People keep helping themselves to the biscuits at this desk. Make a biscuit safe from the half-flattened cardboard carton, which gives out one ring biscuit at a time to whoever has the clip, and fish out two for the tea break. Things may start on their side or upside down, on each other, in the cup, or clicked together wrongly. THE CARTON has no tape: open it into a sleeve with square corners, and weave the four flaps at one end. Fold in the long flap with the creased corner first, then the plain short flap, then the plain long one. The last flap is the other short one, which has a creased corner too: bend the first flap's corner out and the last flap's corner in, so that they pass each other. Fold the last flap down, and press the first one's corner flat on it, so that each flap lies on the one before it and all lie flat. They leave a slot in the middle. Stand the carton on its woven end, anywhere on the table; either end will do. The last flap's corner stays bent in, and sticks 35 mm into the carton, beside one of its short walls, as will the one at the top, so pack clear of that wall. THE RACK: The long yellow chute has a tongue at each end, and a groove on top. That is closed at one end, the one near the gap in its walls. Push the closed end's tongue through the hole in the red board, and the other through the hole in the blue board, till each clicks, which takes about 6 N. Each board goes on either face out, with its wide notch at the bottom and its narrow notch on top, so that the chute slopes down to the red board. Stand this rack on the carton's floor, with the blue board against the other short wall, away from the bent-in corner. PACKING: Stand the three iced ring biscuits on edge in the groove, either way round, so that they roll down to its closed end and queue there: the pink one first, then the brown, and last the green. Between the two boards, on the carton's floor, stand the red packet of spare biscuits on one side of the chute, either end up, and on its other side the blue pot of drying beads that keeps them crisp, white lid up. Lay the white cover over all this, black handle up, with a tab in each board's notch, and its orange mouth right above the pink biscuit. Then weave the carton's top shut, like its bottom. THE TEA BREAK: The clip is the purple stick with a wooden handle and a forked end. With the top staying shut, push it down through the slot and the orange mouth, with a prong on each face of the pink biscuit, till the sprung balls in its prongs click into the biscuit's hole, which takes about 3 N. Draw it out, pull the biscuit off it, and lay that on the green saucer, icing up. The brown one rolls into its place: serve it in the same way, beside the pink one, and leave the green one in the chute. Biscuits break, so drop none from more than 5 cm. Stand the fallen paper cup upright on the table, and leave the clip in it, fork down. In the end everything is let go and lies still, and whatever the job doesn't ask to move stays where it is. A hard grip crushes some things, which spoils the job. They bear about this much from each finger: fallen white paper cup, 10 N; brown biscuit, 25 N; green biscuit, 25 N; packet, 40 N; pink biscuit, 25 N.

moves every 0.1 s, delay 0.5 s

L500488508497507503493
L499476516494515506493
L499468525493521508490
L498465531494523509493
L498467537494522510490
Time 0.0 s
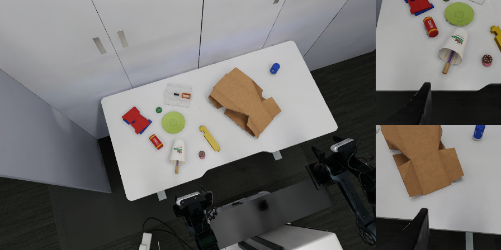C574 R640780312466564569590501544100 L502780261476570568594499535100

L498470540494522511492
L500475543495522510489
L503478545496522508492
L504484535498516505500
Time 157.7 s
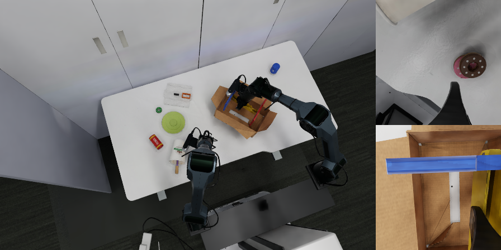C574 R562820373486599510553499585017 L519846313500600500541500591054

R491518502
R490525502
R491532502
R492536501
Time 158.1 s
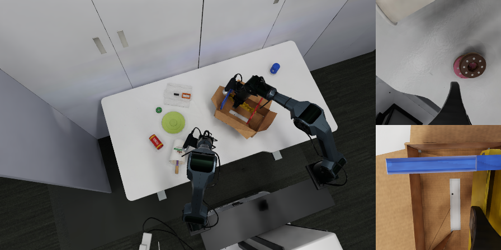C574 R560823374487599508552500585017 L519846313500600500541500591054

R493536501
R494524501
R494520501
R495518501
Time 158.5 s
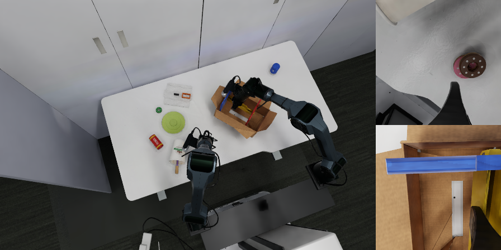C574 R560830375487599508552500585017 L519846313500600500541500591054

R495518501
R496515501
R495512501
R494510502
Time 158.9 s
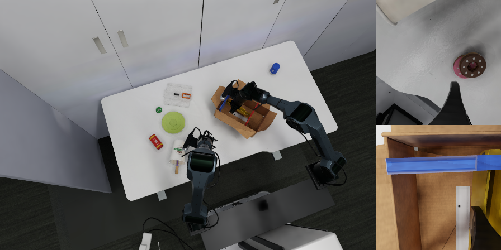C574 R559841374488599507552500586017 L519846313500600500541500591054

R493509502
R493505503
R490503504
R488501506
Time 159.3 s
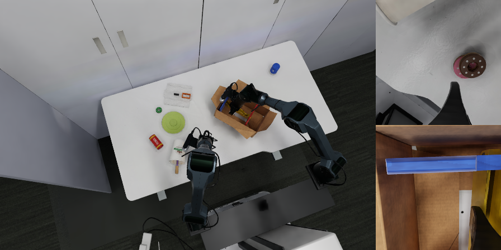C574 R559846374487599507552500586017 L519846313500600500541500591054

R489503505
R492504502
R494504500
R495504499
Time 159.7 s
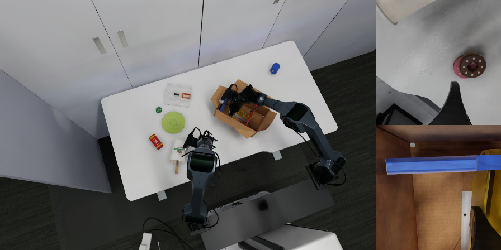C574 R560850374488599507552500586017 L519846313500600500541500591054

R495504499
R496503499
R496503498
R496504498
